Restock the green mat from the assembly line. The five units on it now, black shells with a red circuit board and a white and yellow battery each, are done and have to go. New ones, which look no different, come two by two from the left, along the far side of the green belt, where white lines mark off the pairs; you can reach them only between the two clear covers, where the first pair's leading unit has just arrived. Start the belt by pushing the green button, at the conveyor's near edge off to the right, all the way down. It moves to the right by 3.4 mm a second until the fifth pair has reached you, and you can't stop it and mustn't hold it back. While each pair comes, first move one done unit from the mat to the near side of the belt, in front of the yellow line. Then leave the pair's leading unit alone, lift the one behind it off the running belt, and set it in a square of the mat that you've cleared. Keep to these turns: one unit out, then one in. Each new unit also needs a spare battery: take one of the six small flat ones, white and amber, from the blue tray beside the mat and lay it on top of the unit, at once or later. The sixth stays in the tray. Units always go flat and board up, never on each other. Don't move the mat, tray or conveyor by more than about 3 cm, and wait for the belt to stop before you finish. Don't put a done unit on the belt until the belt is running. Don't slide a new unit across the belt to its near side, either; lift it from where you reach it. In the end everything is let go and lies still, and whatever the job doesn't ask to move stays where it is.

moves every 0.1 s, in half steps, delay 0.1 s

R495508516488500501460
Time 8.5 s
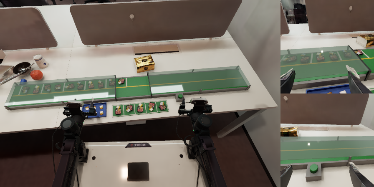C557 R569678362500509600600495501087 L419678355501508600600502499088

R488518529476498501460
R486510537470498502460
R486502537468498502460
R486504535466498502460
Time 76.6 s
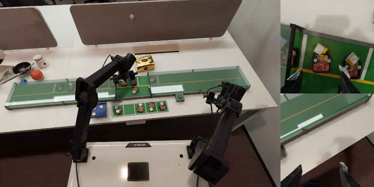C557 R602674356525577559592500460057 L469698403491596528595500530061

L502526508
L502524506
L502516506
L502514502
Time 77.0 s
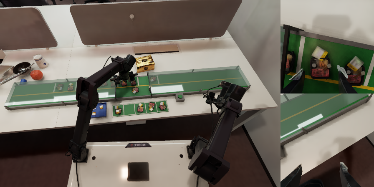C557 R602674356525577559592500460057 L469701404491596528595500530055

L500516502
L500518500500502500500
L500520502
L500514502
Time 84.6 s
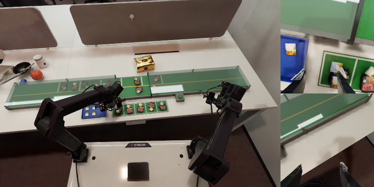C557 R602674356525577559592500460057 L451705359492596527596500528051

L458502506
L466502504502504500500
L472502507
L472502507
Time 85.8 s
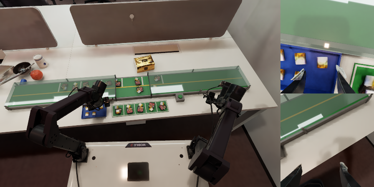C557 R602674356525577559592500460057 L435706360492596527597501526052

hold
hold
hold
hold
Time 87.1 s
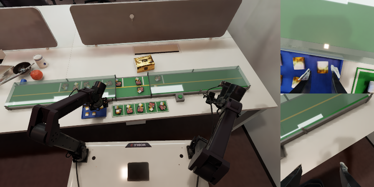C557 R602674356525577559592500460057 L434709362492596528596500527034

L500512502
L500514500
L500518500
L500516502
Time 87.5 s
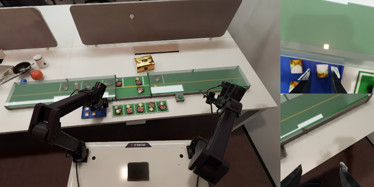C557 R602674356525577559592500460057 L434711362492596529596500527034

L500510502
L500506500
hold
hold
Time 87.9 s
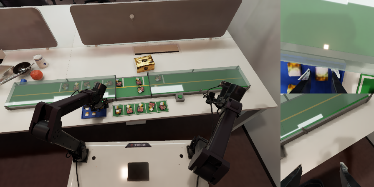C557 R602674356525577559592500460057 L434712362493595529596499527034

hold
L500502500500500500466
L500502500500500500466
L500502500500500500480
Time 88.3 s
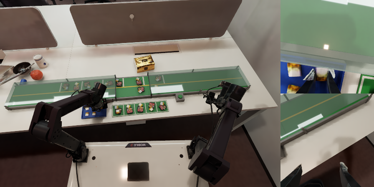C557 R602674356525577559592500460057 L434713362493595529596499527019

L500502498498500500482
L500502498498500500482
L500502498500500500482
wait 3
L502486498
L504470498
L526458495
L548452497
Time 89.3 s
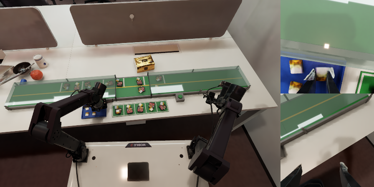C557 R602674356525577559592500460057 L435710362493596528596500526018

L563466491
L565480489
L569490490
L569490492
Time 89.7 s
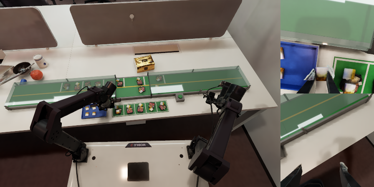C557 R602674356525577559592500460057 L448706360494596528597499525018

L568490494502496500490
L568490494
L568492494
L568492494
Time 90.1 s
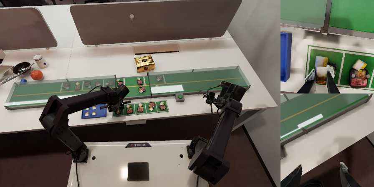C557 R602674356525577559592500460057 L464706357494596527597499524018

L540490498504494502490
L534492498
L532492500
L538494498
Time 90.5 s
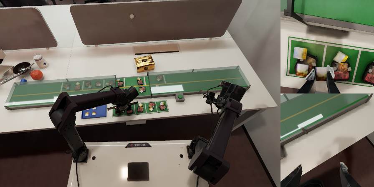C557 R602674356525577559592500460057 L472706356493596527597500526018

L530496500
L522500501
L516500503
L514498503
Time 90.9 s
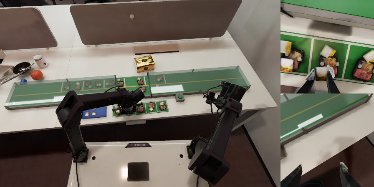C557 R602674356525577559592500460057 L478707355493596527597500526019

L510496505
L506498506
L504502508
L504506508
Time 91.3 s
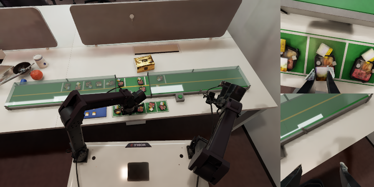C557 R602674356525577559592500460057 L479709355492596527596500526019

L502504506
L500498504
L500496504
L500496504
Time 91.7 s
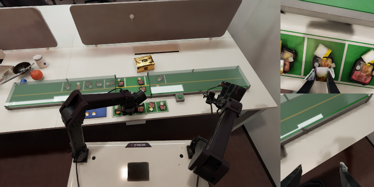C557 R602674356525577559592500460057 L480710355492596527596500526019

L500496504
L500496504
L500496504
L500496504
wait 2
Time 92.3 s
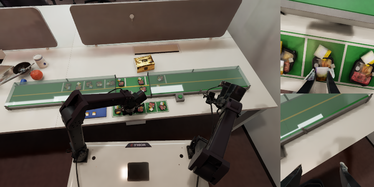C557 R602674356525577559592500460057 L480710356492596529596500527019

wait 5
L500500500500502498514
L500500500500500498513
L500500500498500498511
hold
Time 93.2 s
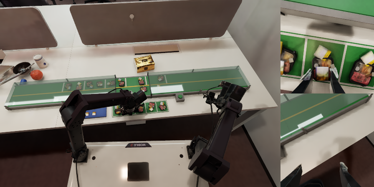C557 R602674356525577559592500460057 L480710356492595529596500527030

hold
hold
hold
hold
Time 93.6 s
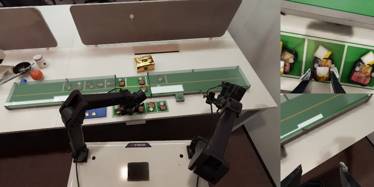C557 R602674356525577559592500460057 L480710356493596528596500527031

hold
hold
hold
L506484500500502500524
L512468501500502500524
